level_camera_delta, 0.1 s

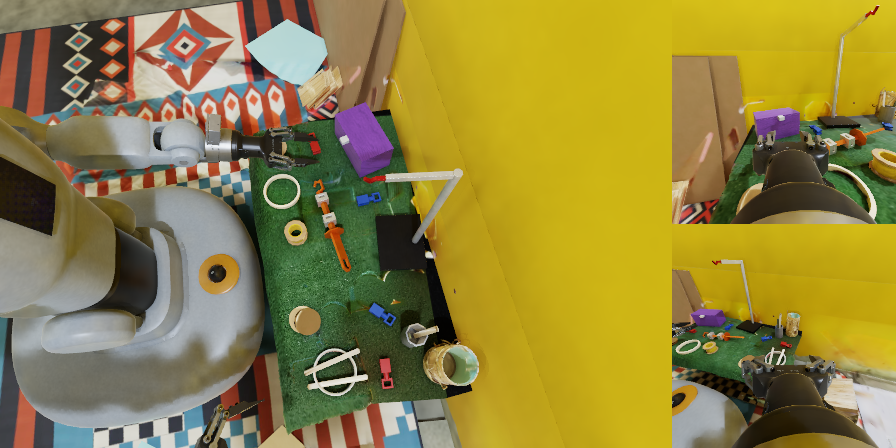R -93 672 -101, 75 55 35, 45 -4 -89, 102. L -50 789 476, 98 20 5, 4 3 -100, 57. Camera 848, 0 94 35, 100 0 0

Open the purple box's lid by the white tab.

L518491501497484498483
